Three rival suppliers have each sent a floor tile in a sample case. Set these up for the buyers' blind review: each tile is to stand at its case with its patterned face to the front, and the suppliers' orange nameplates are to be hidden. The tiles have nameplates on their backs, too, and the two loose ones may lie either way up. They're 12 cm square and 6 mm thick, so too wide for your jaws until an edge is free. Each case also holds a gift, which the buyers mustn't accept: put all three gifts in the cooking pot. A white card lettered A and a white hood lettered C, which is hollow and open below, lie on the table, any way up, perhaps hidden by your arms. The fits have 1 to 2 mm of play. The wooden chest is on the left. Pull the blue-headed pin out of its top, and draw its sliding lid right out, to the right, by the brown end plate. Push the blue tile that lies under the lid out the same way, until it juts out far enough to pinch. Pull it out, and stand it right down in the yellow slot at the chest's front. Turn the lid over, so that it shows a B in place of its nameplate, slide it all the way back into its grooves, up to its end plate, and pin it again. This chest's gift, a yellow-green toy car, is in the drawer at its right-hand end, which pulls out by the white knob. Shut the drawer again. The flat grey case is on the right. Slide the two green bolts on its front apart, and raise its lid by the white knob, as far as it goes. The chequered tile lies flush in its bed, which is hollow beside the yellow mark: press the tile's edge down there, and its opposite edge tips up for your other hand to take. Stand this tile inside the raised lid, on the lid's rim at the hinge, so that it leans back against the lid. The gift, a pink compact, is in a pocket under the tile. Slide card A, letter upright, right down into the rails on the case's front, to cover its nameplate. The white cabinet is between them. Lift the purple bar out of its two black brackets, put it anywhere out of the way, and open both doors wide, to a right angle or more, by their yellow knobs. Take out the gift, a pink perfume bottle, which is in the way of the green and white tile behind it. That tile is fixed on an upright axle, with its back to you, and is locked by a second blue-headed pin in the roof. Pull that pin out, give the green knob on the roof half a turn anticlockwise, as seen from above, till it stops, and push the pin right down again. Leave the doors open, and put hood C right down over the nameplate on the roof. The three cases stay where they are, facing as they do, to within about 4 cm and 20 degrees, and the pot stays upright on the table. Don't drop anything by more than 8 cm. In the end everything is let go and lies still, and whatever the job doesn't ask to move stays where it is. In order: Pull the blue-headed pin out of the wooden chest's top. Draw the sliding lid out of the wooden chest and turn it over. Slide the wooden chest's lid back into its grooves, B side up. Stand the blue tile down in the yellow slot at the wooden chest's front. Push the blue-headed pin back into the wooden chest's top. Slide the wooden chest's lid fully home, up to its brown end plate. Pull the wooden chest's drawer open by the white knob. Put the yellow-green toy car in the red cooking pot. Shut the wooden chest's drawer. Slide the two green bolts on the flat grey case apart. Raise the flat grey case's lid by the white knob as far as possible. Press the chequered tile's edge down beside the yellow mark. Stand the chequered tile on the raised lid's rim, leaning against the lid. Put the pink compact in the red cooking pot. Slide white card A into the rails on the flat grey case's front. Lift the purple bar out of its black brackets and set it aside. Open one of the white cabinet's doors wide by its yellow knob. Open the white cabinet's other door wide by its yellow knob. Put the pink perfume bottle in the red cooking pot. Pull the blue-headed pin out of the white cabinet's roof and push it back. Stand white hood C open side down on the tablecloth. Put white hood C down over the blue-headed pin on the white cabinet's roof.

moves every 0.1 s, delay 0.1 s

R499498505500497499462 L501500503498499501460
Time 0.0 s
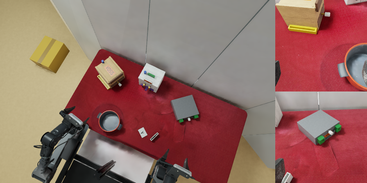C574 R549759232540547579589500455100 L412763291544559568579511439100

R499495511500495497462 L501501506495498502460
R497490524500489494477 L503503514489497505460
R495485536500485491500 L505503521485496506479
R496488529501488493500 L505499517490496504492
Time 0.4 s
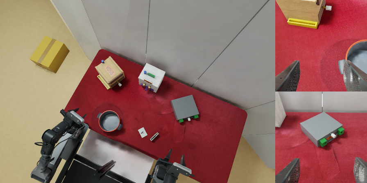C574 R548757236536546581592496461063 L413765293539567563580509440048

R494488531502487493500 L505499522490496503500
R493488535502486492500 L507500526488496504500
R493489533501487492500 L508500525488497503500
R491488536502486491500 L508501531489496503500
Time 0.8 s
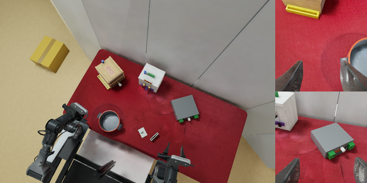C574 R546754246527542587596489476063 L414766300532579553582505443044

R489489539503485491500 L509503537488497503500
R489489536503487491500 L510502535489498502500
R488490535504487491500 L512502537491498500500
R486492535504488491500 L513503539493498500500
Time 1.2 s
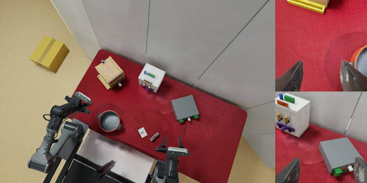C574 R542751257516538591598481491063 L415768310525587542584501446044

R485493537504487491500 L513505543493498500500
R490495526503491494500 L510502532496499499500
R490496525503492492500 L510502532498499499500
R487497528504491491500 L511504536498500498500
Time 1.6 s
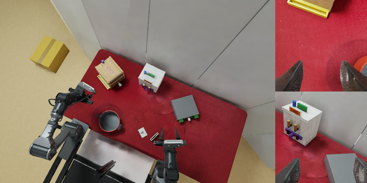C574 R538749267507534594596474502063 L418770321523591534585498448044

R482497534505489491500 L513504543498499498500
R486497526504492493500 L510504534
R485499526504492492500 L510504535
R482501528505491490500 L511504538
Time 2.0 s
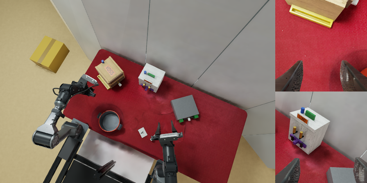C574 R533749275499531595594468511063 L420773332523592531585497448044

R478501533506490489500 L513505544502500498500
R483500525505492491500 L511504534502500498500
R482502524505493490500 L510503535503499497500
R479504526506493490500 L511504538503499497500
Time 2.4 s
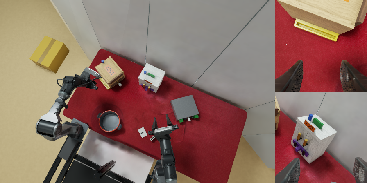C574 R527750284492527596588458519063 L423775344523592531585497448044

R476506529507492489500 L512505544504499497500
R483504522506495492500 L510503535504500498500
R482506520506495492500 L510503535504500498500
R478510521506494490500 L511503539505500497500
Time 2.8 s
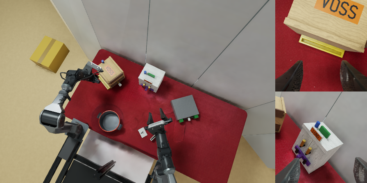C574 R519753292486523596582448524063 L425778355524591534585497448044

R474511523507493489500 L512505545506500497500
R481509517506495491500 L510503535505499497500
R479510515506496491500 L510503535505499498500
R476513515507495489500 L510503538506500497500
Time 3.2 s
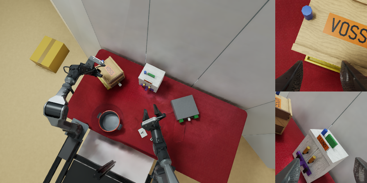C574 R512756298481520596574438527063 L428780367525589538585498448044

R474516516508495488500 L511504542507500497500
R471519515509495486500 L510503536506500498500
R468521513510495484500 L509502530505499498500
R475516509509496486500 L507500521504499498500
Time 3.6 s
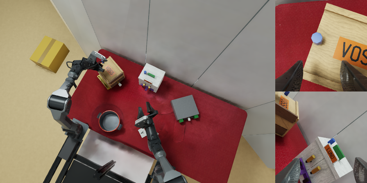C574 R502763302477515596563427527063 L430782378526587542585500447044

R475513512508496488500 L505499513503499498500
R471512516508494488500 L504498507
R473508516507494490500 L504497505
R472503521507493491500 L505497504
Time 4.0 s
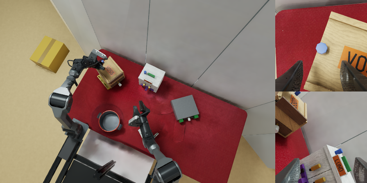C574 R493769306473512596549417525063 L430783381526586544585501447044

R469500526507490492500 L504497504
R465500530506488492500 L504497504
R475499521505491494500 L504497504
R478503523504492493500 L504497504
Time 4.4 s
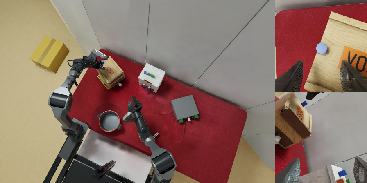C574 R483770313464509593540412524063 L430783381526586544585501448044

R478507528503491491500 L504497504
R474509533503490490500 L504498504
R481507524503492492500 L502499502
R483510524503492491500
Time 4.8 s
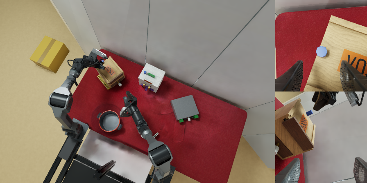C574 R475772322456509589530408525063 L431782382527585545585501448044

R482514528504491489500
R481516532504490488500
R482520533504490486500
R484523534505490485500
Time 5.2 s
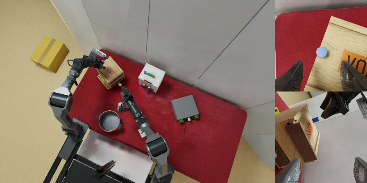C574 R469776330448511585518405524063 L431782382527585545586500448044

R487522531504491486500
R491521526504492487500
R495519522504494489500
R497517519503495491500
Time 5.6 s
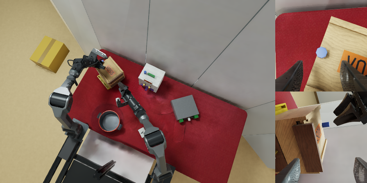C574 R464784340442516580502402521063 L431782382527585545586500448044

R499514516503496492500
R500512513502497494500
R501508510502498495500
R501507509502499496500
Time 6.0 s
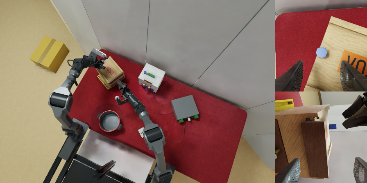C574 R463788344439519577493402518063 L431782382527585545586500448044

R502507509502499496500
R502507509502499496500
R502507509501498496500
R502507509501499496500
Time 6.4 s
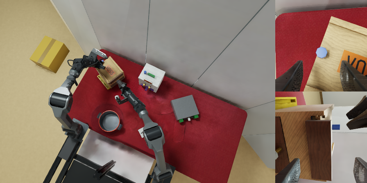C574 R462790346439520576489402517063 L431782382527585545586500448044

R503504507
R503503505
R503501504
R503501503
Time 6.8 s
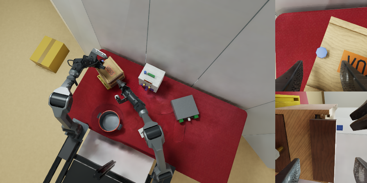C574 R462792347438521576487402516063 L431782382527585545586500448044

R503501503
R503501503
R503501503
R503501503
R503500503
R502500502
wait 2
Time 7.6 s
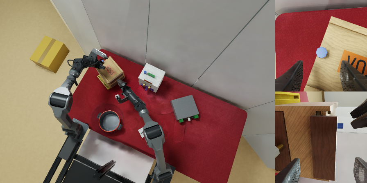C574 R463792347439521576487402516063 L431782382527585545586500448044

hold
R495501508 L503506504
R491503515500499500500 L505513508
R485505522500498501500 L507520513
R482508525 L510523515
R485507519 L510517512
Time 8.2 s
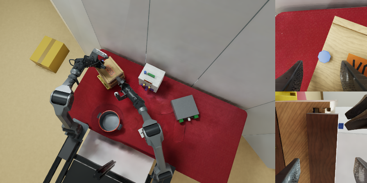C574 R460793354438520576486402514063 L432787385526585545586500449044

R487505512 L508510509
R490502504 L506503505
R492500500 L504499503
R494500498499499501466 L504498502501501500462
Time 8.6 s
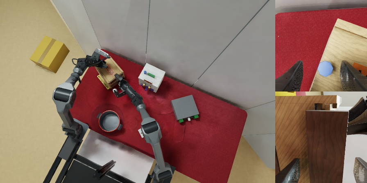C574 R458795358438520576486402515063 L433792387526585545586500449044

R495500498499499501466 L504499501501501500462
R495500497499499501481 L504499501501501500478
R495499498499499501491 L502499501501501500491
R495499498499499501491 L500499502501500500491
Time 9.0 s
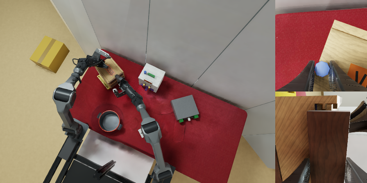C574 R458795358438520576486402515039 L434791387527585545586500448016

R495499498499499501491 L500499502501500500491
R495499497 L500499502
R495499497 L500499502
R495499498 L501495502
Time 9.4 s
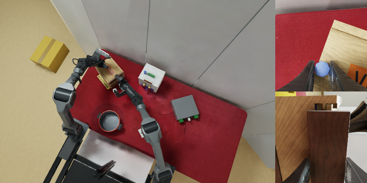C574 R458795358438521576486402515039 L434791387527585545585500448016

R495499498 L501490502
R495499497 L500481502
R495499497 L500472501
R495499498 L500470501
R495499497 L500471501
R497499495 L500479501
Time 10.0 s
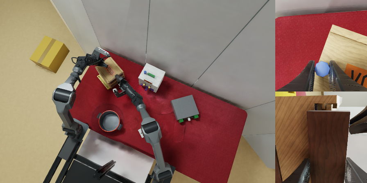C574 R458795358438521576486402515039 L434786388527585545585500448016

R499500493 L499487500
R505500485 L498493498
R511501478 L499494497
R518501470 L499494497
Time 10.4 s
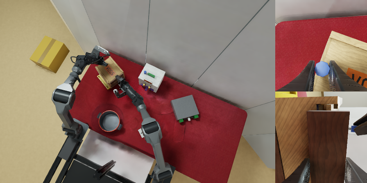C574 R459795356438521575487402516039 L435783388528584546586500448016

R522501466 L499494498
R517501473 L498494498
R517501472 L498494498
R521501469 L499494498
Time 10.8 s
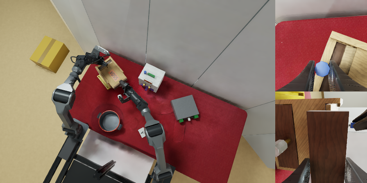C574 R466795347437521575487402516039 L435783388528585546586500448016

R519500472 L499494497
R520500471 L499494497
R522500470 L498494498
R520500471 L498494498
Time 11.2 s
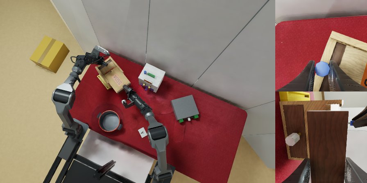C574 R473796338437521575487402516039 L435783388528585546586500448016

R517499474500500499490 L498494498
R515498478 L499494497
R514497482 L499494497
R511498485 L499494498
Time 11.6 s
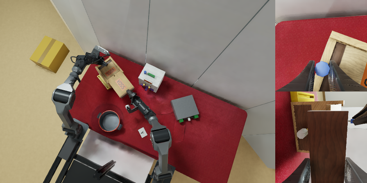C574 R478796331437521575487402517038 L435783388528585546586500448016

R510497487 L499494498
R507497489 L498494498
R507497490 L498494498
R506497491 L498494498
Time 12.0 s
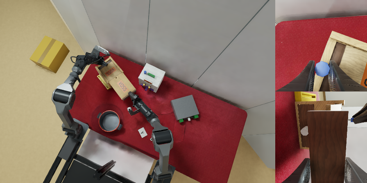C574 R481796328437521575487402517039 L435783388528585546586500448016

R506496490 L499494497
R506496490 L499494497
R503495492 L499495498
R501490496503500501490 L499496499
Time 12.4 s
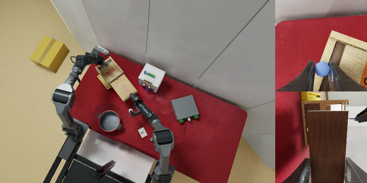C574 R483798325438524575485403519039 L435783388527585546586500448016

R499488498503500502490 L499496499
R499487499503500502490 L499496499
R499488498503499502490 L499496499
R499488498503499502490 L499496499
R499488499503500502490 L500497499
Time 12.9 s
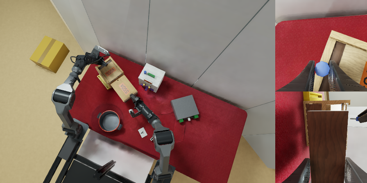C574 R484798324438524574485403519039 L434783388527585545585500448016

R499488499503500502490 L500498499
R499488499503500502490
R498488498503499502490
R498488498503499502490
R498488498503500502490
R499488499503500502490
R499488499503500502490
R500485494503501502490 L499505498
R501483489504502502490 L498509496
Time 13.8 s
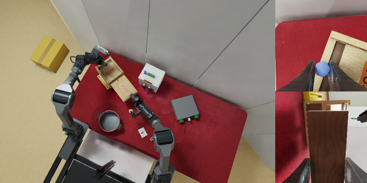C574 R484798324438524574485403519039 L434782388527585546586501448016

R502478481504507503490 L498511496
R502474476504512503490 L499510499
R499472474504516503490 L500506501
R497473476504517502490 L501503502
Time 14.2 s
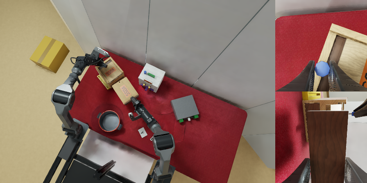C574 R485795318444524579486403520038 L434785386526586545585501448016

R499476481504515502490 L502502502
R500479485503513502490 L502501501
R501481488503511502490 L501501501
R501482489503509502490 L501502501
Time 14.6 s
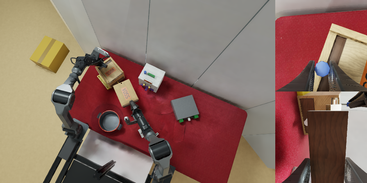C574 R484790311457523587489403521038 L434785386526585545585501448016

R502485490503508501490 L501501502
R501486491503507501490 L502501502
R501488493503505501490 L502501502
R501488493503505502490 L502501502
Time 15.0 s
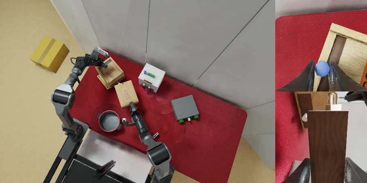C574 R484788309464523590490403521039 L434785386526585545585501448016

R501487493503505502490 L501501502
R500486492503504502490 L501501502
R501487495503503501490
R501489497503502501490
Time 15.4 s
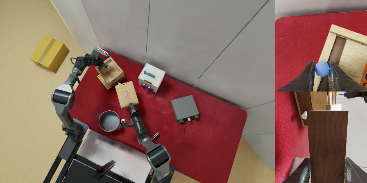C574 R484787307468523592491403521039 L434785386527585545585501448016

R501490498503501501490
R500491498
R500491498
R500491498
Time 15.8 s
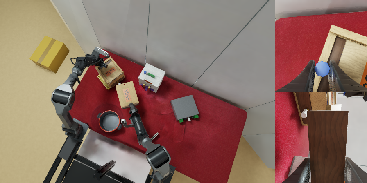C574 R484787307469523592491403521039 L434785386527585546585501448016

R500491498
R500491498
R500492498
R501494499
R501497500
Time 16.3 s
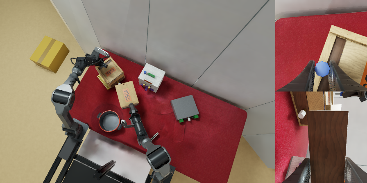C574 R484785306469521593492402520039 L434785386527585546585501448016

hold
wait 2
R501499500493505521490 L500502500
R501499500486508542490 L499503500
R500499500482510555490 L499506500
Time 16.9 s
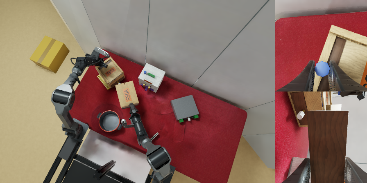C574 R484785306469521593503403523038 L434785386527585546585501448016

R500500500482510555490 L500509500
R500500500485508545490 L500509501
R500501500486508542490 L500510501
R500501500486508543490 L500511500
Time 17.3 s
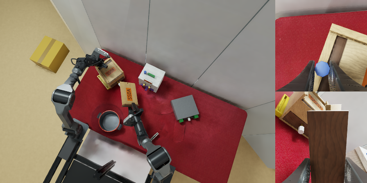C574 R484785306469520593557426535038 L434787386527584546585501448016

R499501499486508543490 L500511500
R499501499484509550490 L500509500
R499501499482510556490 L499507499
R500501500480511562490 L499505499
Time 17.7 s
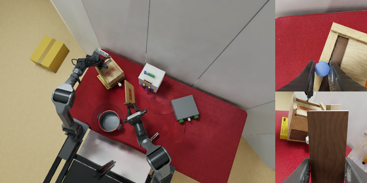C574 R484784306469520593589471536038 L434789387527584546585501448016

R499502500479512564490 L500504499
R499502500479512565490 L500504499
R499502500479512565490 L499504499
R499502500479511565490 L499504499
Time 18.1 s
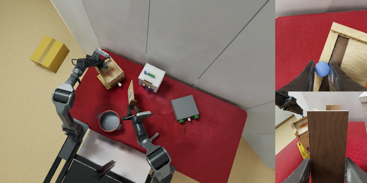C574 R485784306470520593588545519038 L434789387528584546585501448016

R499502500479511564490 L500504499
R499502500479511564490 L500504499
R498501500479511564490 L499503499
R498501500486507543490 L499503499
